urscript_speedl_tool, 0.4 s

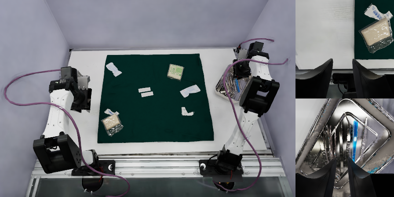R 510 899 651, 0 91 41, 100 0 1, 22. L -306 811 401, 0 96 28, 100 0 1, 38. Camera 963, 0 87 49, 100 0 0

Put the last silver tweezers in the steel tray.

speedl(in_tool([-0.035, -0.017, -0.165, -0.01, 0.57, 0.00]), a=5) # right
rq_move(144) # right
speedl(in_tool([0.000, 0.000, 0.000, 0.00, 0.00, 0.00]), a=5) # left
rq_move(142) # left
